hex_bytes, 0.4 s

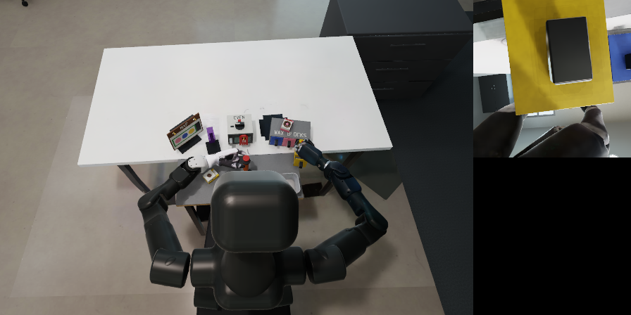R 287 1086 641, 4 36 93, -99 -12 9, 43, tips 1 88 169, 0 149 180, -12 94 122, -29 102 125, -46 106 121. L 22 1040 518, 82 2 -57, 57 -1 82, 22, tips -2 107 157, -2 155 162, 11 110 106, 31 106 108, 49 108 108. Camera 1174, -1 89 46, 100 1 0

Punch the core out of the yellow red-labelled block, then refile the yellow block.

85D7FA80C7FC7FE7FFFFF800800800800800800800800800800800800800800800800800800800800800FFF800800800800800800800800800800800800800800800
